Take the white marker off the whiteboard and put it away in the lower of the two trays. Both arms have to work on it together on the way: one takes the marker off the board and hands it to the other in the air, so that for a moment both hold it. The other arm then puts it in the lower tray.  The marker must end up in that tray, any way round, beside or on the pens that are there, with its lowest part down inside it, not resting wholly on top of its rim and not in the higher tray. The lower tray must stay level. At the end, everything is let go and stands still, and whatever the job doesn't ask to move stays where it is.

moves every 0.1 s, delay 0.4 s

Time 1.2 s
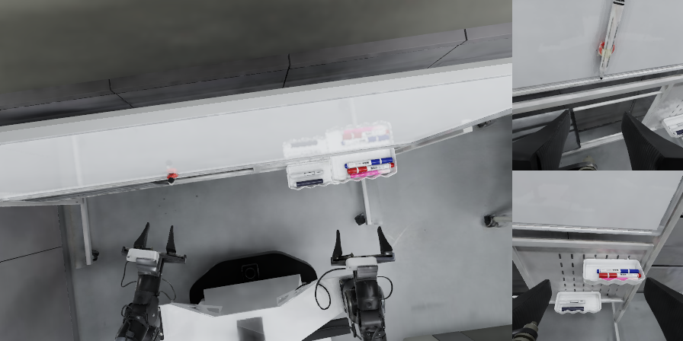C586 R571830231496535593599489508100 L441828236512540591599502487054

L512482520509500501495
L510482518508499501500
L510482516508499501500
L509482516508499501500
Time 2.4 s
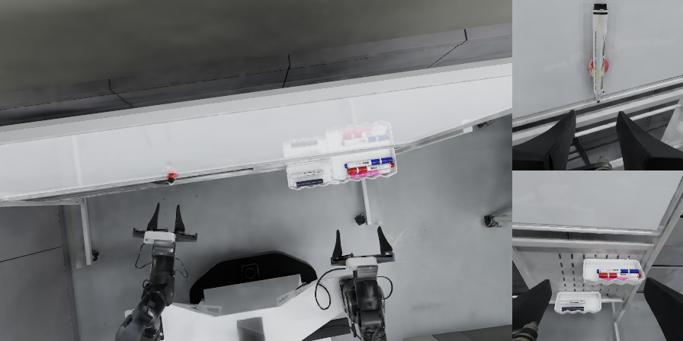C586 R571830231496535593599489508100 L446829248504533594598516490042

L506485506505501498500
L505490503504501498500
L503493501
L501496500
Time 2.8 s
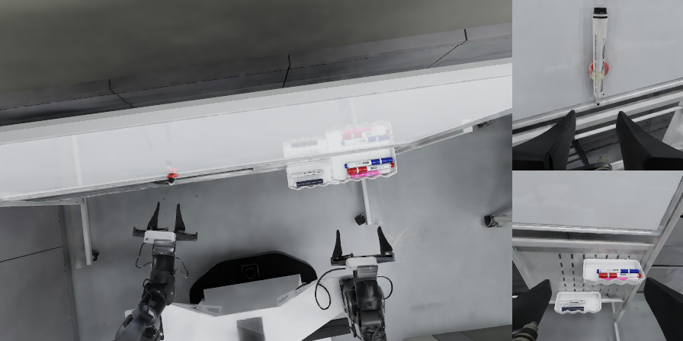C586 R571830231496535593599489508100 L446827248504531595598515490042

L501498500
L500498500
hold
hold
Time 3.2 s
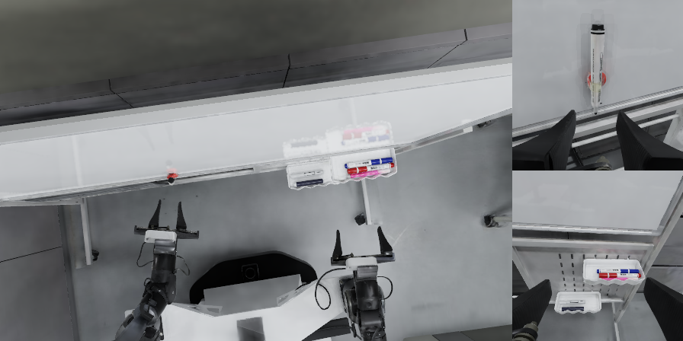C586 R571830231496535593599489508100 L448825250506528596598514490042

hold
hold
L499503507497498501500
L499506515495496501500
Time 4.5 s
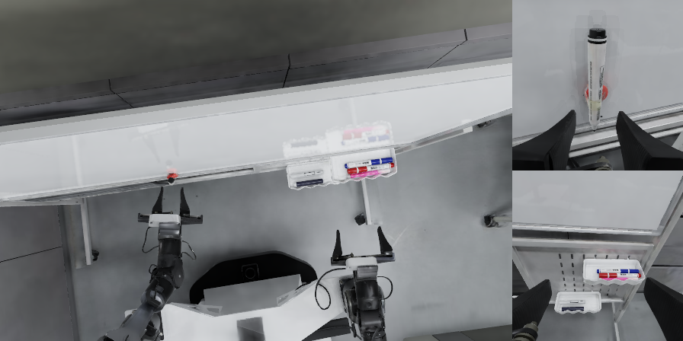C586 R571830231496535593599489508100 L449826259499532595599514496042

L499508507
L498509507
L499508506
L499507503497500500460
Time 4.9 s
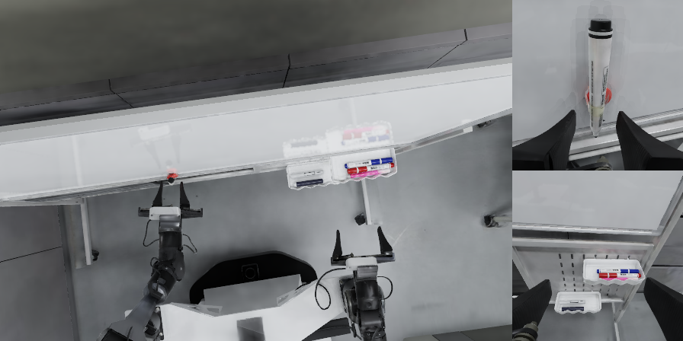C586 R571830231496535593599489508100 L448827262497534594599514498042

L499505501498500500460
L499504500498500500474
L499505500498500501487
L498505500498500501487
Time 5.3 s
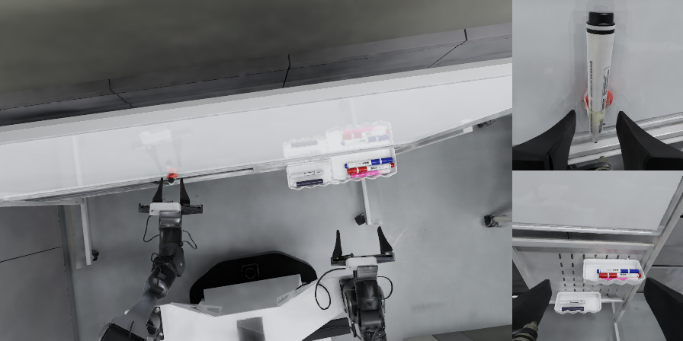C586 R571830231496535593599489508100 L448829265497534594599514498035

L499504500498500501487
L499504500
L499504500
L499504500
L499504500
L499504500
L499504500
L499504500
L499504500
R502499503496501499494 L501504493
R505499506492503497494 L502504487
R498492516490499495492 L507505479498504500490
R491481527493495493495 L513504472499509500490
R477475528501487494492 L517503473500514499490
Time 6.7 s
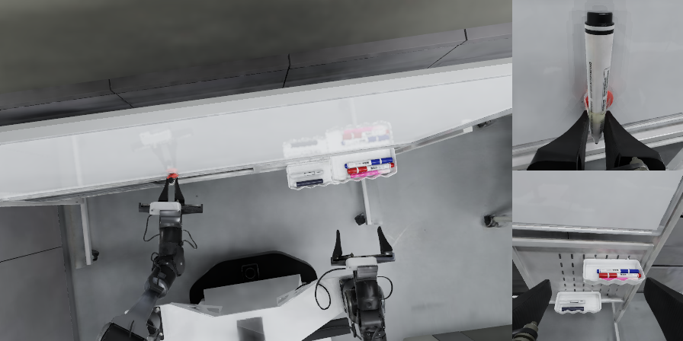C586 R571830231496536593599489508099 L448829265497535594599514498014

R467475525508482496494 L518499478501516498490
R459479518510478497492 L520498482501517497490
R455480514511477498494 L520499484501517497490
R453480511510476499492 L522500486501516497490
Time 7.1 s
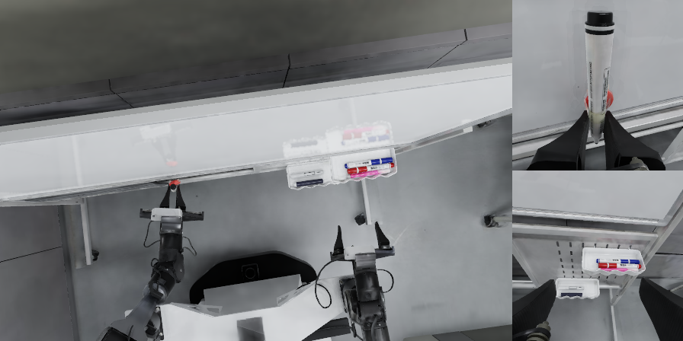C586 R571831235497549587598486511088 L450831259502537593599514493014

R452481509509477500494 L524500486500516497490
R465483507507483501500 L518499490500511497490
R465482507507483502495 L518499491500510497490
R460482506506482504495 L520501491499510496490
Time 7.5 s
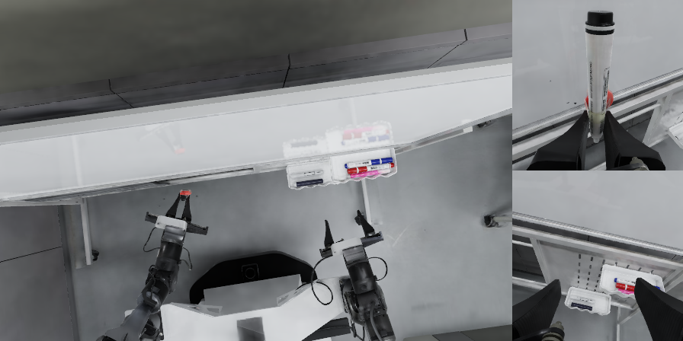C586 R558827240478544587593483532077 L457831254521536591595513473014

R465483505505484505500 L516501493499508496490
R461482504504483506494 L519502494498509497490
R457483503502481507494 L521503495498511497490
R465484503502485506500 L517501498499508497490
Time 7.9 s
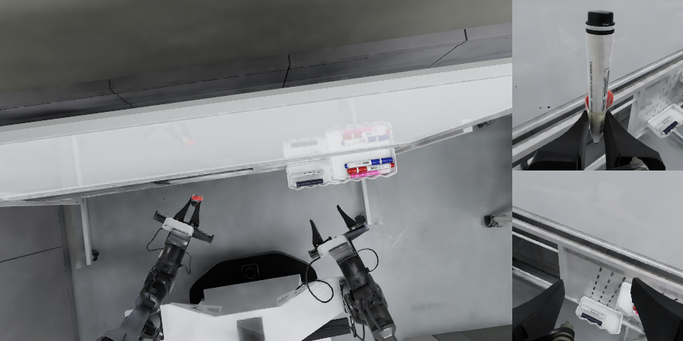C586 R547825242462541583585479549070 L465831250536536586590511458014

R463483502501484508494 L521501499498509496490
R460484502500483508494 L524499500498510496490
R468485502500487508500 L519498501499508496490
R466484502500486509494 L521499500499509496490
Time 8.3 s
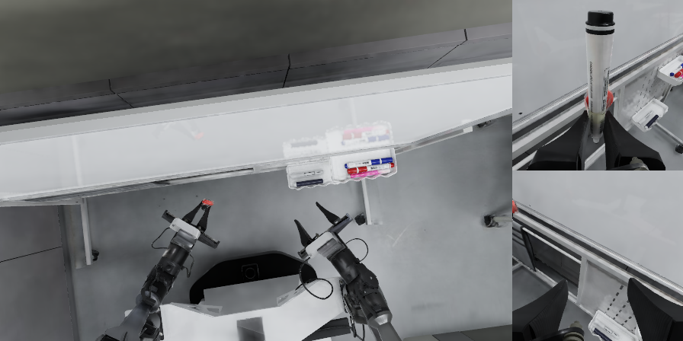C586 R534823243445539574574481565063 L472832248547538580584508446014

R464484502499485509495 L521499501498510496490
R470484502499487508500 L518497502499508495490
R473483501499488508494 L517496502499507496490
R475484501499489508494 L516496503499506496490
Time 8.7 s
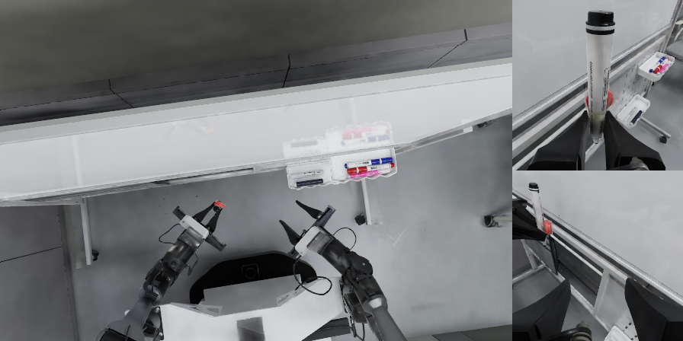C586 R523822243432538562562486577056 L479834247558539572576506436014

R476484501499490508500 L515496503499506496490
R480484501499492508500 L513496503499505496490
R487485501500496507500 L508495503499502496490
R489485502501497507495 L507494504500501496490
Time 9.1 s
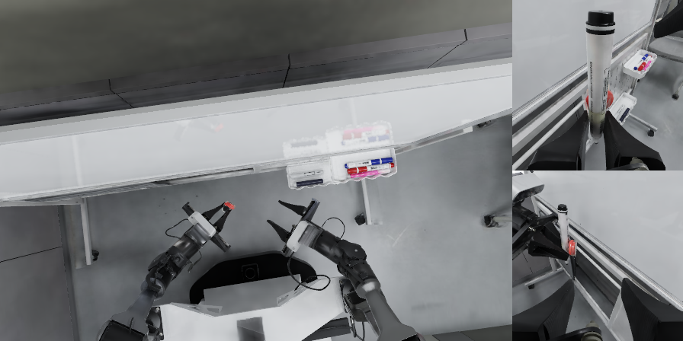C586 R514821244421536549550492586049 L485835246566540564568504427014

R489484502501497506495 L506494504500500496490
R489483503501496506500 L507494504500501496490
R489483502501496506500 L507493504500501496490
R489484502501496507500 L508493503500501496490
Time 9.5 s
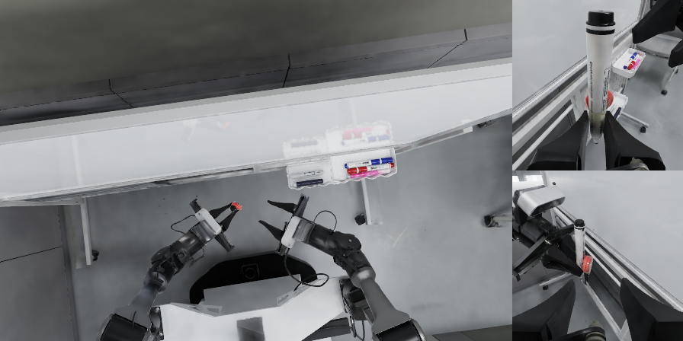C586 R508821243415535540542497591046 L489836246571541557562502422014

R489484502501497507500 L507493503500501496490
R492484502501499506500 L505493503500500496490
R495484503502500505500 L503493503500499496490
R498484503502501505500 L501492504500498496490
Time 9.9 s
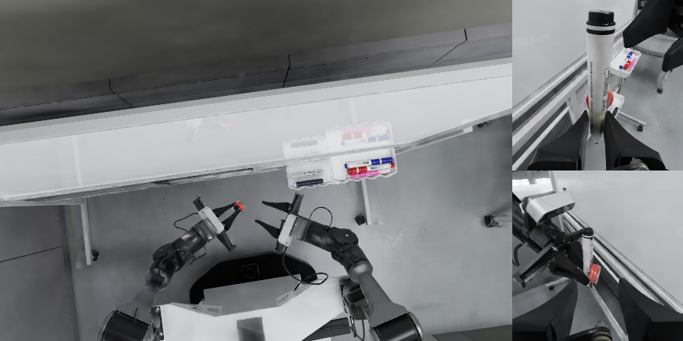C586 R505821243412534535536499593043 L492836246573541554559502419014

R498484503502501505500 L500492504500497496490
R498484502502501505500 L500492504500497496490
R498484503502501505500 L500492504500496496490
R499486503502502504500 L500493504500497496490
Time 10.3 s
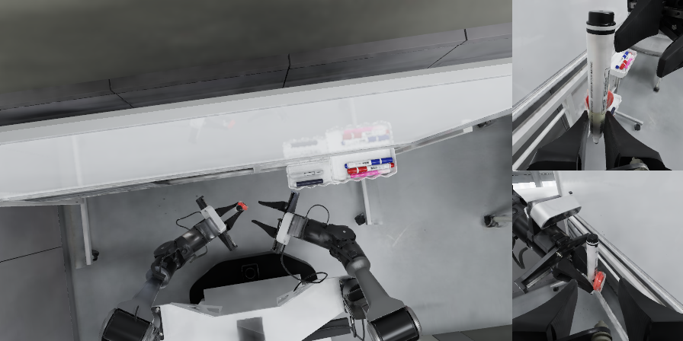C586 R503821243411533532534500594043 L493836246575541552556502417014

R500488502502502503500 L499494503500497497490
R500491502501502502500 L500496502
R500495502 L500497501
L500498500
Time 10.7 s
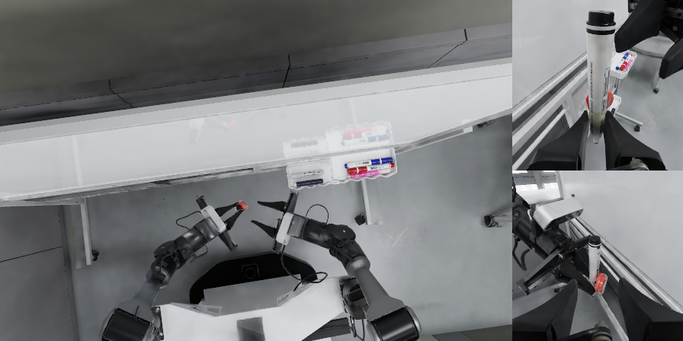C586 R503819243410531531533500594043 L493836246575540553557500418014

L501498499
hold
hold
hold
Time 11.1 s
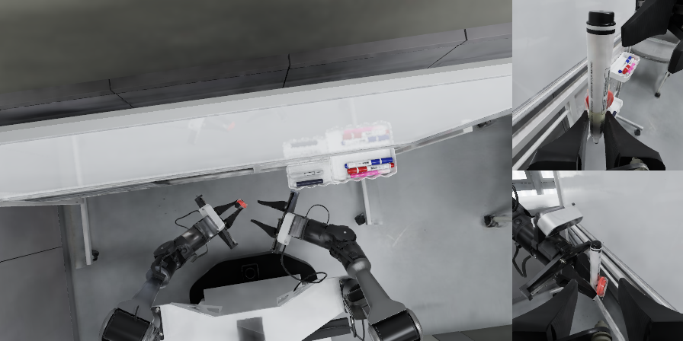C586 R502817244410529533534500594043 L493835247574539554559499420014

hold
hold
hold
R491502502499496501500
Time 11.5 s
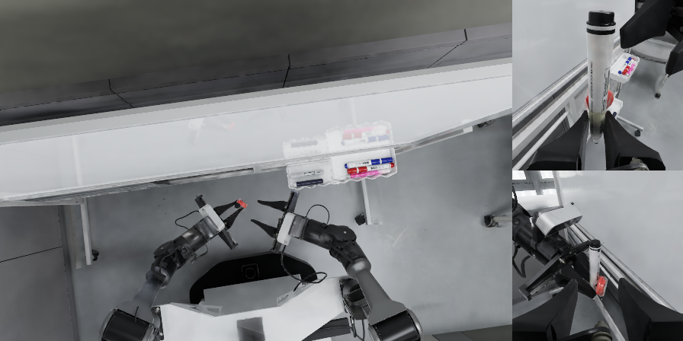C586 R502817244410529533535500594043 L493834247574539555559499420014

R483503504498493502500
R484504503498494502500
R484505500497494502500
R484505499498494502500
R483504500498494502500
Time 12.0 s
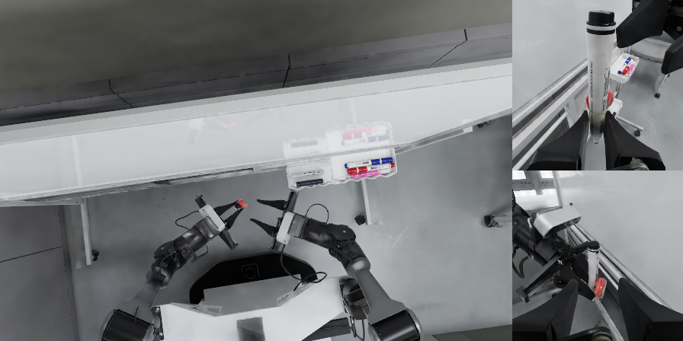C586 R501816245410528532534500594043 L493834247575539554559499419014

R485504501498495502500
R488503500498496501500
R490502500499497501500
R491502500
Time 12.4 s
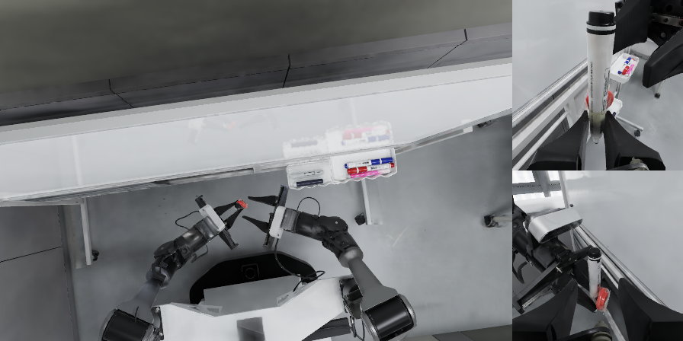C586 R496818246408528527529503596043 L493834247575539554559499419014

R491502500
R491502500
R494502500500499500460
R497502500500500500460
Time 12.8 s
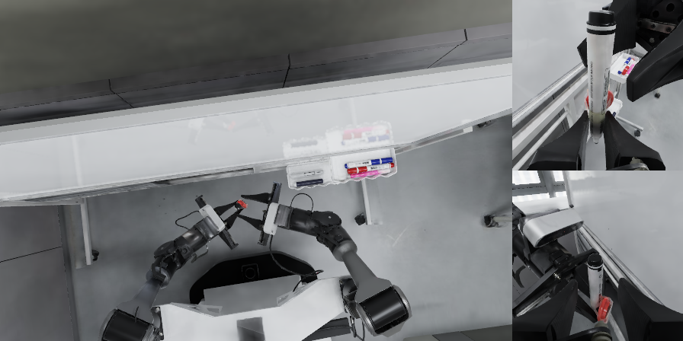C586 R492818247407527523525504597043 L493834247575539554559499419014

R499503500500500500474
R500503500500500500486
R500502500500500500486
R500502500500500500486
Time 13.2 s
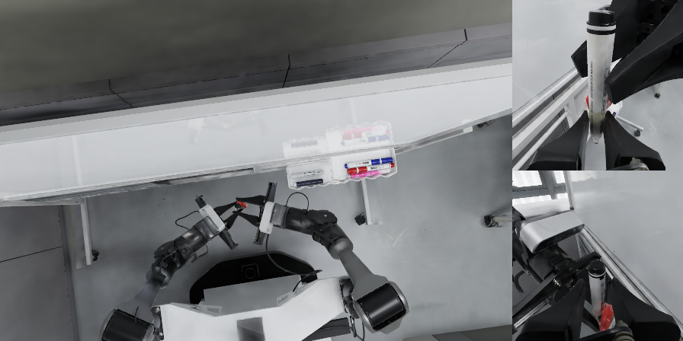C586 R490818247406527522525505597021 L493834247574539554559499419014

R500502500
hold
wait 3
L500499500501501500537
L500500500501501500537
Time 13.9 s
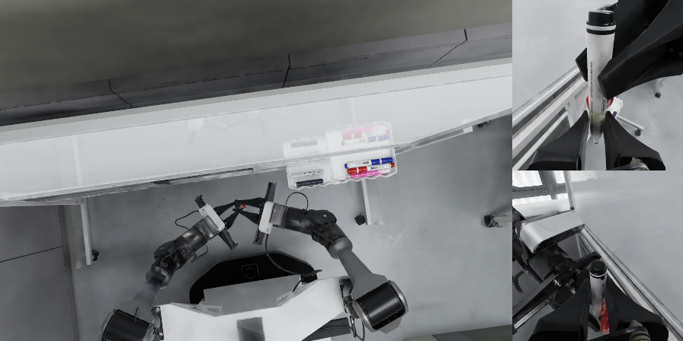C586 R489819247406526522525506597015 L493835247574539555560499420014

L500500500500501500528
L500501500500500500508
hold
hold
hold
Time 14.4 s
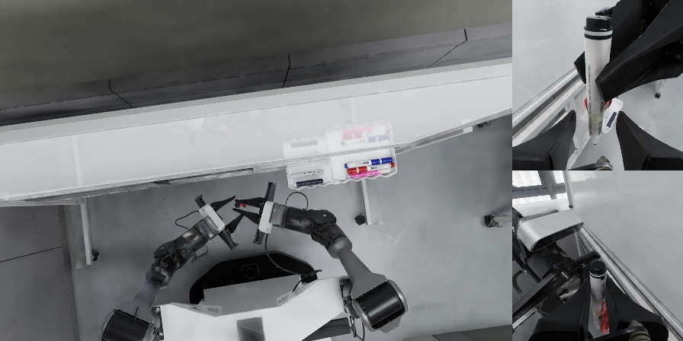C586 R489819247406526523525505597015 L493834247574539554559499419046

L496500498500500500505
L493499496500500500505
R511502500502503499490 L485498489500500500513
R521505501505507498490 L478496484500500500511
R532510504508511495490 L476495481499500500515
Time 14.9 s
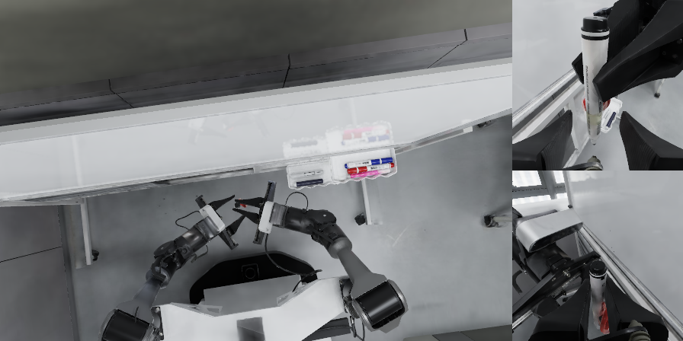C586 R489819247406526523525505597015 L493834247575538554559500419051

R537513508509514494490 L476495480499500500511
R533512509508513494490 L480497483499500500505
R532517509507512493490 L484499486498500500505
R532521509507512491490 L486500488498500500505
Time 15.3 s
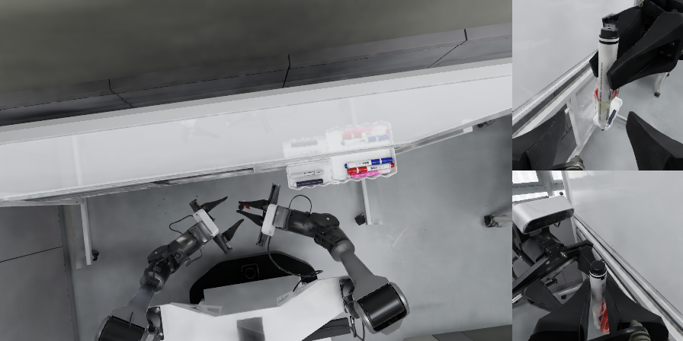C586 R493821246408528526528504596015 L488833244575538555559500419067

R530521508506511491490 L487502490
R529524508505510489490 L492503493
R528527508505509488490 L495504496
R526527508504508488490 L497505498
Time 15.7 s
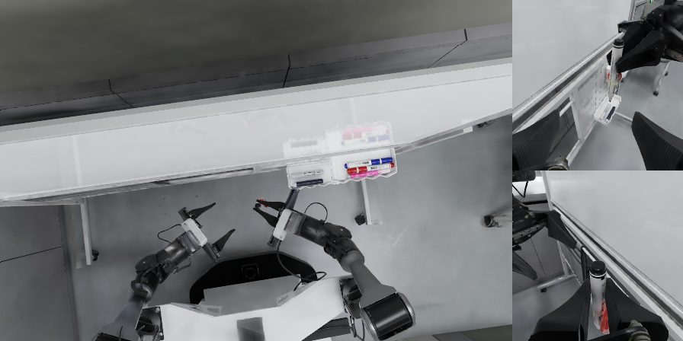C586 R504827248415533541541494591014 L482830239575537555558501419078

R525531508503507486490 L497506499
R525536508501506485490 L498506499497499500500
R522534507501505485490 L498506499
R522536506500503484490 L498505500
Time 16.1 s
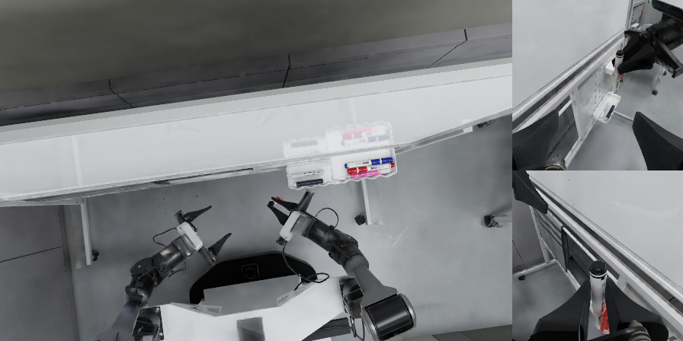C586 R514835250425541552551484585014 L480829237575537554558501418079

R522538506500502483490 L498505500
R519535505499501485490 L499504500
R519536505499501484490 L500503500
R519538505498500483490 L500503500
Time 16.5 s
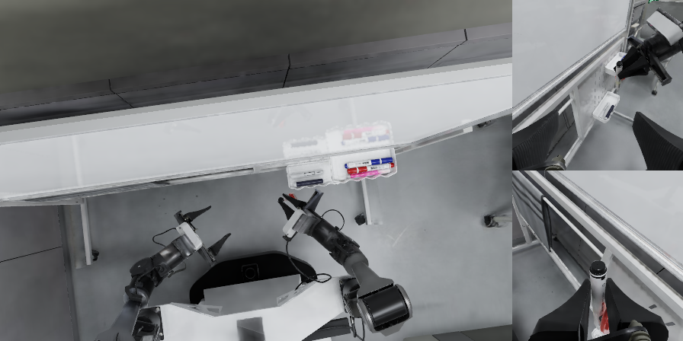C586 R522845252437551558554475580014 L480830237575537554558501419079

R516534505499499484490 L500502500
R515535507499497484490
R514536509499496483490
R512532508499496485490
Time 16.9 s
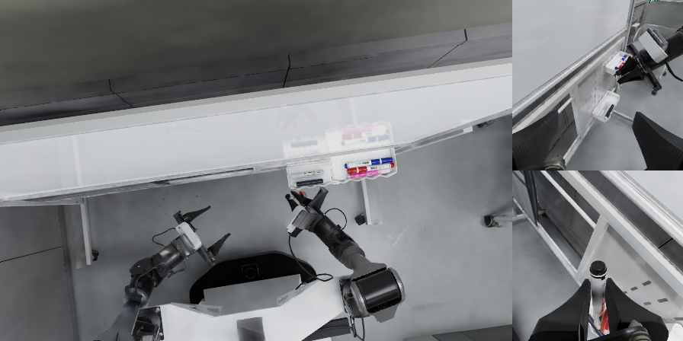C586 R529857254449562560552468579014 L479830237575538554559500419079

R512534508498496484490
R512537508498495483490
R510534506498494484490
R509536506497493484490
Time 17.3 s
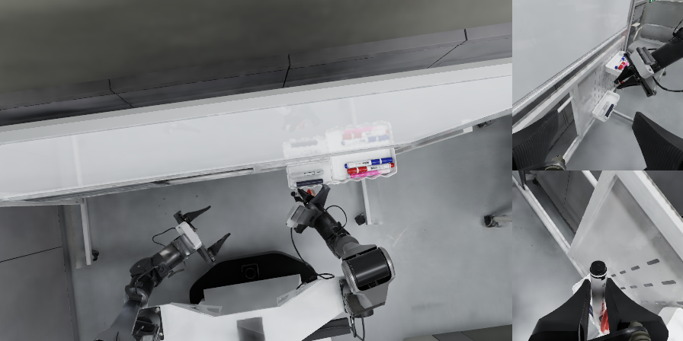C586 R535868256461571558546461580014 L479830237575538554559499419079

R509538507497492484490
R508536506497492485490
R508537506497492485490
R507539507497491484490
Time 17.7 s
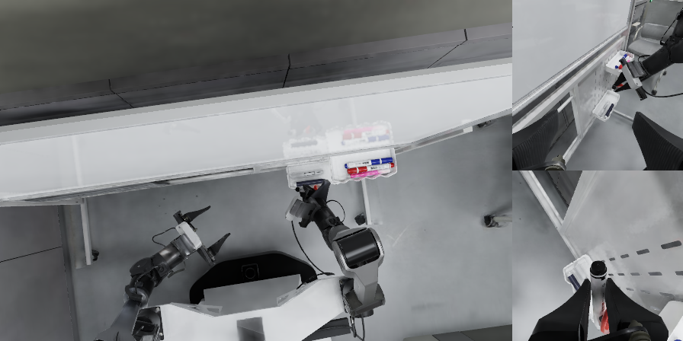C586 R541880259473578556538455581014 L479831237575538554559499419079

R506537506496491485490
R506538507496491485490
R505537507496491486490
R504534506497491488490
